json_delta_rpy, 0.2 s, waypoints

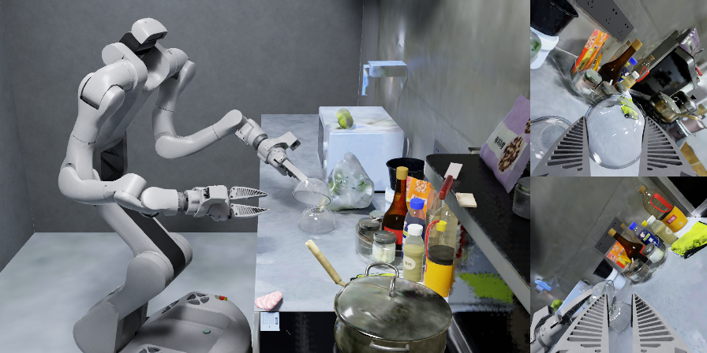R 463 -146 190, 74 65 -15, 32 -55 -77, 39. L 539 88 173, 82 -46 -35, -14 -74 65, 96. Camera 1023 -1664 864, -32 88 -34, 94 34 0

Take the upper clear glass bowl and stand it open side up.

{"right": {"position": {"x": 8.9, "y": 18.5, "z": -4.4}, "rotation": {"roll": 8.5, "pitch": 5.0, "yaw": 1.0}, "grip": 0.33}, "left": {"position": {"x": -1.0, "y": -12.5, "z": 12.3}, "rotation": {"roll": -8.7, "pitch": -1.2, "yaw": -1.0}, "grip": 0.46}}
